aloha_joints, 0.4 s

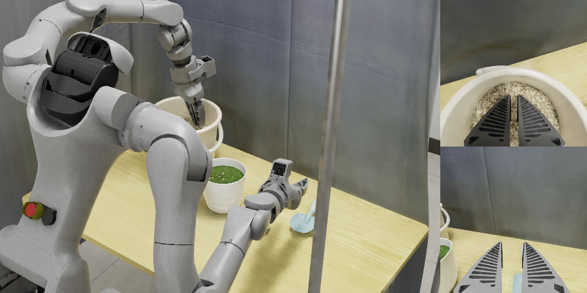R joints -83 -16 2 -134 14 -31 2, 526 -199 146, 92 19 -34, 20 -98 0, 44. L joints -47 31 115 -60 -117 61 12, 650 211 129, 23 -6 -97, -34 -94 -2, 14. Camera -898 -911 1289, 69 47 -55, 56 -83 0
[-0.819, 0.549, 2.007, -1.049, -2.034, 1.057, 0.202, 0.11, -1.442, -0.282, 0.034, -2.342, 0.246, -0.534, 0.040, 0.36]

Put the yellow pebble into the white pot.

[-0.788, 0.521, 2.015, -1.007, -2.005, 1.035, 0.170, 0.12, -1.442, -0.282, 0.034, -2.342, 0.246, -0.534, 0.040, 0.38]
